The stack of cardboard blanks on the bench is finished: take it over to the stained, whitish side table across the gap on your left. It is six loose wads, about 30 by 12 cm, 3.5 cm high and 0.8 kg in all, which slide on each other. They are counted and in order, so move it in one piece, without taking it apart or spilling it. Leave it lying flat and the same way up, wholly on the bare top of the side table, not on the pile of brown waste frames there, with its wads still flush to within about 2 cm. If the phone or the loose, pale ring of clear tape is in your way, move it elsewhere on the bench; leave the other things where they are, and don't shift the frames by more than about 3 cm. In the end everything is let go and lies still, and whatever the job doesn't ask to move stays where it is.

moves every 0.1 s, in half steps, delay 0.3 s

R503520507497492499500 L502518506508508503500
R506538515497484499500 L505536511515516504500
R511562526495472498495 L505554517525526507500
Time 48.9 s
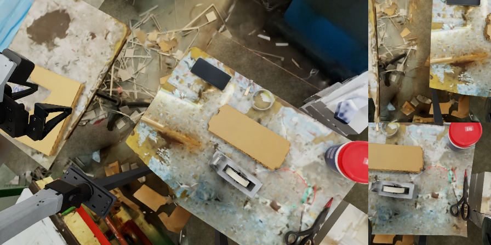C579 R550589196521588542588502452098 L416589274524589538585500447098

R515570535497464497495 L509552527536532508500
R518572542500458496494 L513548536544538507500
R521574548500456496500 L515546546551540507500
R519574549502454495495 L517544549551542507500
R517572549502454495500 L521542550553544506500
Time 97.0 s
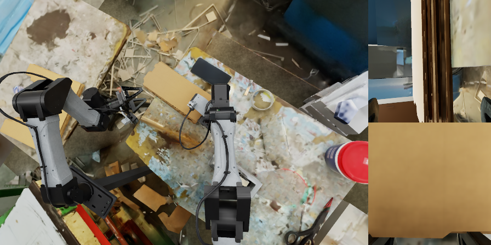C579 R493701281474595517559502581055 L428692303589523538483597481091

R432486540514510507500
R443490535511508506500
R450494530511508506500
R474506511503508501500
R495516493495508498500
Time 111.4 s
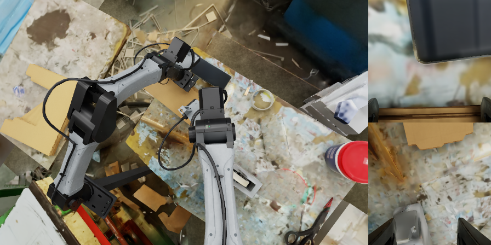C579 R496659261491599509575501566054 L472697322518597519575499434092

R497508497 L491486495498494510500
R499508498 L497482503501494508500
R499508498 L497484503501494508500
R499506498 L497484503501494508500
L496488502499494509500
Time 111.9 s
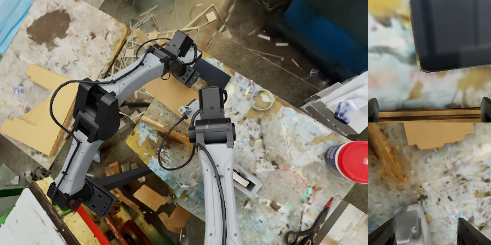C579 R495659261490599509575501566054 L473695323517597517575498434092

L496490500499494509500
L494496496499496509500
L491502493499496509500
L491504495501496508500
L492504497501496508500
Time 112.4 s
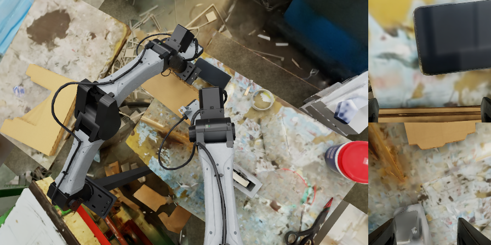C579 R495660261490599509575502566054 L474691325517597517575498434092

L493504499502496506500
L493502499502496506500
L493504499502496506500
L495502498502496504500
L496502500
hold
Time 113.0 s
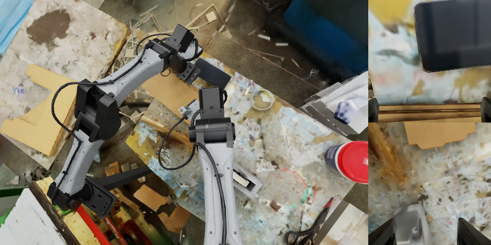C579 R495660261490599509575502566054 L473691325516597516576499435092

L503496501
L503496501
L503496501
L505492502
L505492502
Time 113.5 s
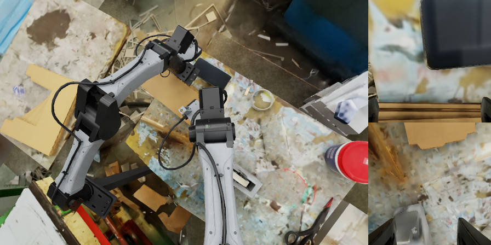C579 R495660261490599508575502566054 L472692324513598516577500436092

L503492503
L505492502
R499518509503498503500 L492482486
R498536516507496506500 L476472469
R498558525508492509500 L462460451
R497572529511490510500 L466438460510500493500
R496578537514488512500 L469438463517500488500
R493574540516486513500 L466454462520500485500
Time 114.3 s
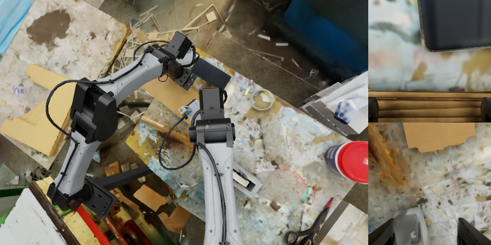C579 R495662262489599510574502567054 L468694318510599513577500436092

R492568547517486514500 L466468462522500484500
R492566547520486515500 L470472465523500482500
R492568547520486515500 L473470468524500481500
R492566547520486515500 L475468472526500480500
R490560543519486514500 L477466471526500480500
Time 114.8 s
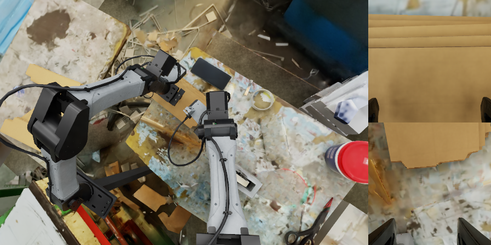C579 R495678267481597514570503571054 L457690303512598515577501436092

R490550542516488513500 L481468476524500481500
R491524541516490511500 L492470491521500482500
R492500538516492506500 L497478499519500483500
R496486530512496503500 L498484501518500486500
R497484523510496502500 L493490494514500487500
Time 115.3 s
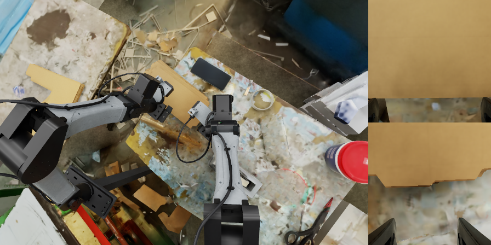C579 R494693271472594518565505576054 L447689290517596523577501436092

R497486519508498503500 L495490498512500488500
R497486519508498503500 L504490509510500489500
R497486519507498501500 L509492516510500489500
R500488515505498502500 L510496518509500492500
R500492511 L505504511506500493500
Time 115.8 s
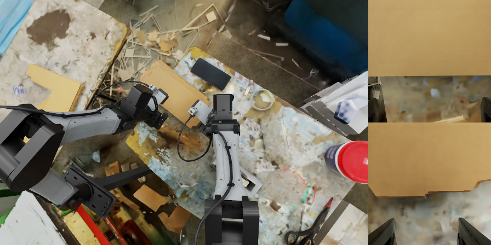C579 R493694273470593520564503577054 L444690285521594528577502436092

L501512506
R501504497 L499518503
R498504496 L496518500
R498504496 L494518496
R498504496 L495514498
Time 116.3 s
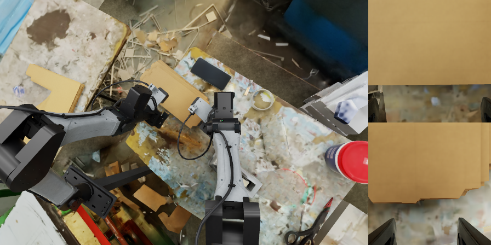C579 R493692275469592523563501578054 L446689287524591532577502436092

R498504496 L495512498
R498504496 L495512498
R501504497 L495512498
R501504497 L494512496
R501502497 L495508498
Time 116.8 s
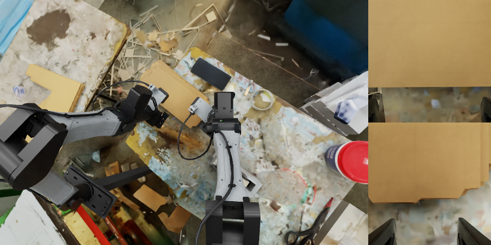C579 R493692275469592523563502578054 L446690288525591533577502436092

R499500498
hold
hold
hold
hold
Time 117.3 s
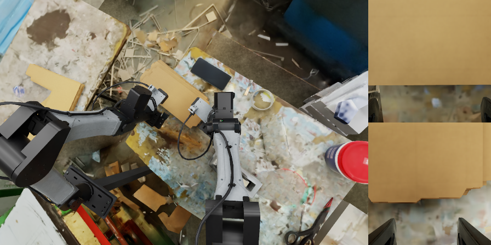C579 R493693275469592523563502578054 L445692287525592532577501437092

R501514502 L501516497
R500528504 L501534497
R498536505 L505540496
R497538503 L507536497
R494522511 L515518509
R492506521506502499500 L521504517
R487496532508502499500 L523498527
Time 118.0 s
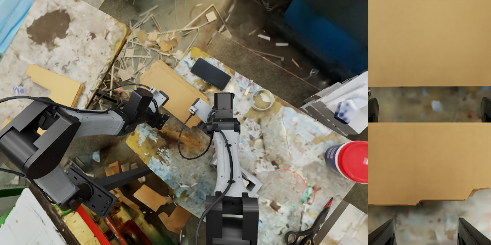C579 R493697274469593521563503578054 L444697286524592530577501437092

R484496533506502499500 L526492535
R477498534 L523492538
R475502528 L518494536
R475504522 L512496534
R472504521 L511496535
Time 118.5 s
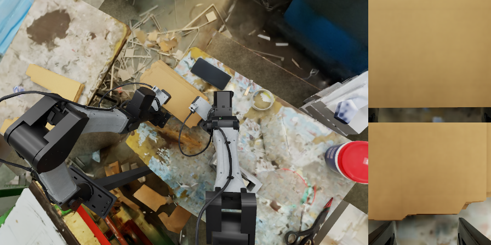C579 R493698279469592524563501578054 L446699289525592531577501437092

R472502521 L511496535
R471502519 L512494534
R474502516 L514492533
R477502512 L515490535
R481504506 L515490535506502498500
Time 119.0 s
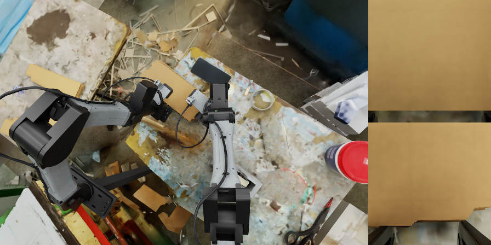C579 R490698285469592524563501578054 L447700294524592531578501437092

R482504503 L514490533507502497500
R499502487 L502488514509502496500
R511502476 L494488501509502496500
R520502465 L484488489509502496500
R520500472 L484488489507500497500
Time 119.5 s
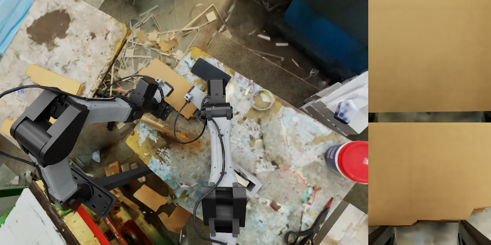C579 R489698287469592523563502578054 L448700295523593527577500437092

R525466483506500498500 L483466486
R535440481507500497500 L487440490506500498500
R532440484506500498500 L492440497
R524442505510500498500 L504448509507500497500
R509450520512500497500 L507468512506500498500
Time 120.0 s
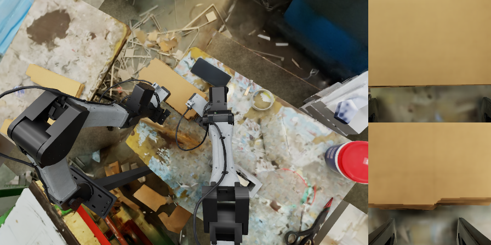C579 R490701279468593520563505578054 L444701291524593529577500436092

R503458516510500498500 L504480505
R497460514510498498500 L504480505
R497460514510498498500 L504480505
R496462517510498498500 L505480507
R496470517508498499500 L505484507
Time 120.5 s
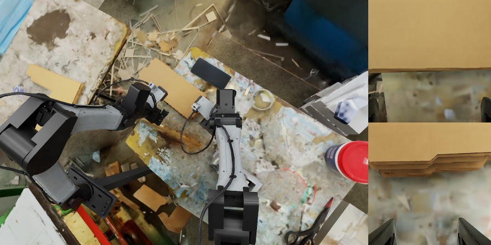C579 R495699277469593519564506577054 L443696290524592530577500437092

R498486510 L502492504
L501498502
R501508497
R501508497
R501508497
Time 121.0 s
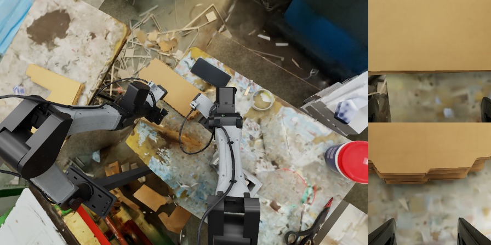C579 R494693279469592523563502577054 L444694291525592531577501437092

R501508497
R501506497
R501506497
R501506497
R501506497
R501506497
R502488488497504497500 L493496505511510500500
R501468478493506494500 L487494510520518502500
R502446464489510490500 L478490514531528502500
R502420458488512488500 L473486523538534503500
R503400462490514487500 L475480533544536501500
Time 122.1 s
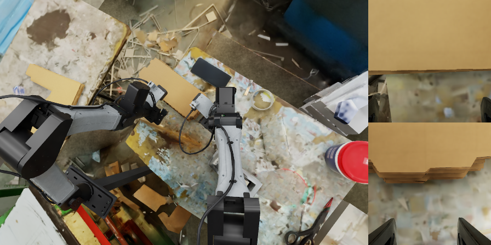C579 R495693278470593523563502577054 L443694291525591532576502435092

R505398461490516487500 L479476537548540501500
R508408453486518488500 L485472537550542500500
R510420443482518488500 L486472534551544498500
R510426437479518487500 L487476532549544498500
R509426435478518485500 L486482528548546499500
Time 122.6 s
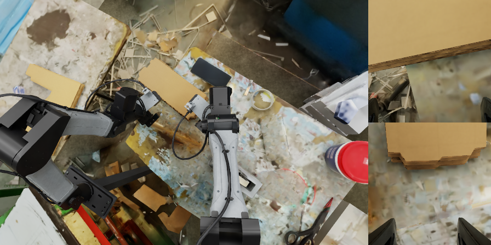C579 R494679273478596520567500575054 L436693293529585544562518424092

R508428438481518486500 L487490521546546502500
R508428442484516487500 L486492513545548503500
R508448457487514490500 L487490510546548502500
R508468468491510493500 L490488511546548500500
R507484480492508497500 L492488508546548500500
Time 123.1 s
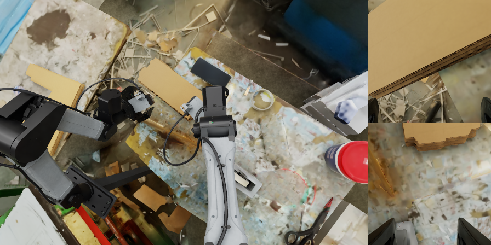C579 R495666266487598513572500569054 L431689299540572557543540419092

R505486487497506499500 L495490504546550502500
R503484492 L502494499546550502500
R504484494 L505498496546550502500
R504486494 L509500496546550500500
R502488495 L511500495548550499500
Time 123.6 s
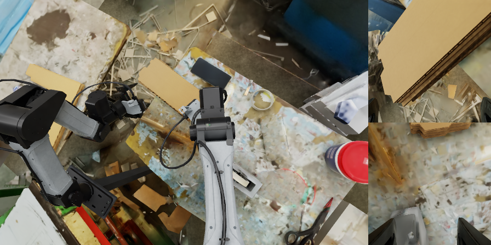C579 R496662262490599509574501567054 L426688303553558562523561424092

R502494495 L514502492548550499500
R502502495 L515508485546550502500
R502506495 L517512479545548503500
R503506497 L518516477542548502500
L516514476530536500500
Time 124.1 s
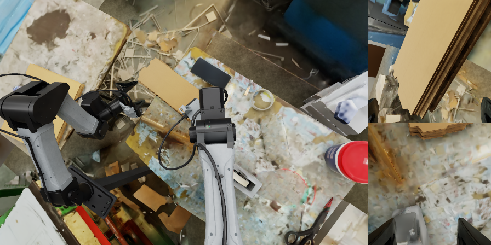C579 R496660262490599510575500566054 L426688306567542561504580440092

L514516472528536499500
L513518470529538501500
L510520472523532499500
L509524470522532499500
L511528465522534499500
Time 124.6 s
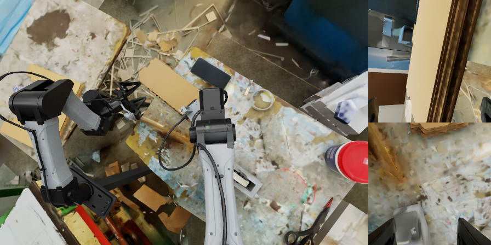C579 R496660261490599509575501566054 L428689307579530553490592462092

L510526467515526500500
L505524467506518498500
L504524463497512497500
L501524467492510497500
L500524470492506497500
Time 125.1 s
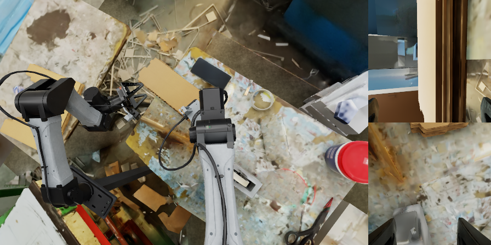C579 R496660261490599509575501566054 L429690307586523546484597481092

L499524472489506496500
L501520476489504496500
L502510484495504498500
L501504493
L500502496
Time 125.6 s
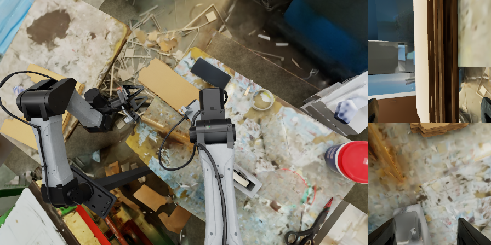C579 R496660261490599509575501566054 L430692304588523542484597481092

hold
hold
hold
hold
hold
